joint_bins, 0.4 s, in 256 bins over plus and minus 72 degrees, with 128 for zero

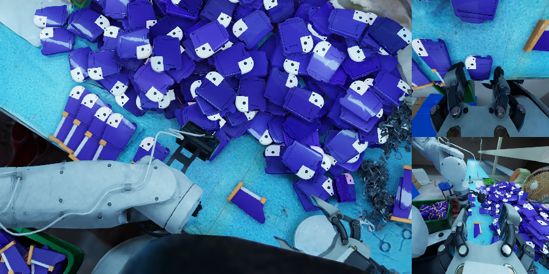R joints -34 -8 -24 -125 -57 11 -41, 237 -103 221, 48 88 -1, 87 -48 12, 74. L joints 47 -58 -9 -109 40 53 -72, 246 87 16, 8 -3 -100, -36 -93 0, 61. Camera 189 21 1050, 17 4 -99, 21 -98 0

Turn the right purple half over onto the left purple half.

128 128 128 128 128 128 128 161 120 131 128 117 129 135 116 131
